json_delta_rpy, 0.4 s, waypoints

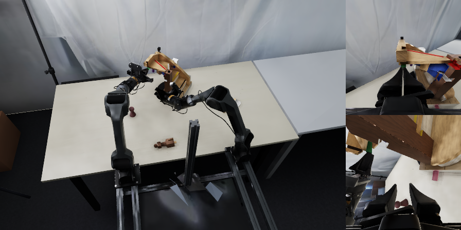R 417 67 117, 78 45 -42, -14 -54 -83, 30. L 545 118 203, 78 -59 -22, -61 -79 0, 0. Camera -560 166 1146, 62 -12 -78, -18 -98 0

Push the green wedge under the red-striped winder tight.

{"right": {"position": {"x": 0.4, "y": -0.3, "z": -0.5}, "rotation": {"roll": 0.1, "pitch": 0.0, "yaw": -0.1}}, "left": {"position": {"x": 11.9, "y": -12.9, "z": 3.0}, "rotation": {"roll": -0.4, "pitch": 0.1, "yaw": -0.2}}}
